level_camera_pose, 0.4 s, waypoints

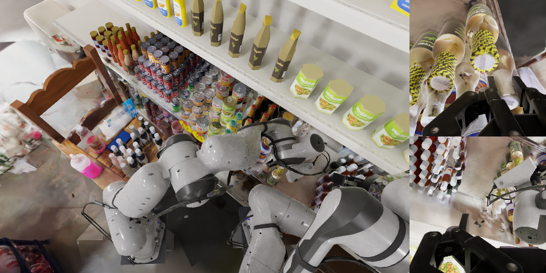R 438 611 181, 20 88 43, -94 5 34, 89. L 341 1003 395, -19 97 15, -89 -10 -45, 29. Camera 1275, 1 88 48, 100 -1 0
R609653295520588543406505534089 L585751349481597515411490455029

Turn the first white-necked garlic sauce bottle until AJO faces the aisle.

R610653295520588543406505534089 L584750349481597515412490454000
